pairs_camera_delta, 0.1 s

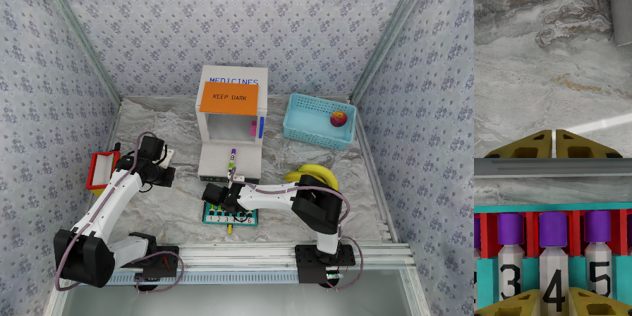R -7 160 987, 2 9 100, 100 5 -3, 15. L -251 71 928, 8 19 98, 98 18 -11, 0. Camera 978, 0 -50 -86

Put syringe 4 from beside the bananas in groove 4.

R: position x=+0 y=-1 z=+0 rotation rx=-0.4 ry=+0.2 rz=-0.5 grip=+13 | L: position x=+0 y=+0 z=+0
